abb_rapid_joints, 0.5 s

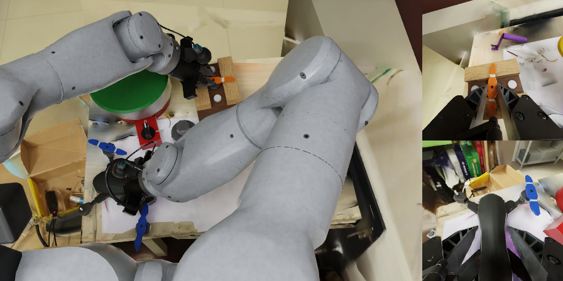R joints -12 -61 -47 -105 78 2 -17, 302 39 23, 23 59 -77, 93 -36 0, 56. L joints 14 -101 30 -31 -61 10 -37, 525 -179 88, 16 -55 -82, -98 1 -19, 18. Camera -19 -193 876, 44 3 -90, -8 -99 -7
T_ROB_R: MoveAbsJ [-11.5,-60.9,-46.5,-105.0,77.8,2.5,-16.8], vmax, fine, tool0;
T_ROB_R: g_MoveTo 55.7;
T_ROB_L: MoveAbsJ [14.1,-100.5,30.1,-31.0,-61.2,10.5,-36.7], vmax, fine, tool0;
T_ROB_L: g_MoveTo 17.8;

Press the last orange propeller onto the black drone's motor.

T_ROB_R: g_MoveTo 40.5;
T_ROB_L: MoveAbsJ [6.3,-92.9,27.8,-47.5,-63.0,16.3,-33.0], vmax, fine, tool0;
T_ROB_L: g_MoveTo 4.7;
